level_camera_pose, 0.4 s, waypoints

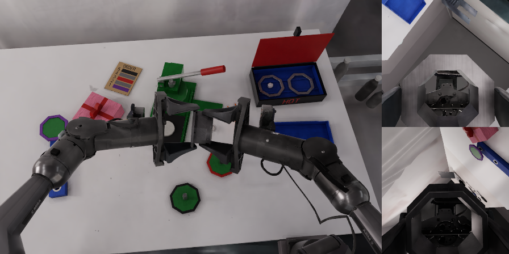R 33 572 263, -89 24 38, -6 77 -64, 64. L -3 573 268, 93 27 23, 6 -76 64, 82. Camera 860, 0 91 42, 100 0 0
R508643316411524538494577436064 L499643317593527523506424564082

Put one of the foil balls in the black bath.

R508643316411524538493577436052 L499643317593527523507424564098
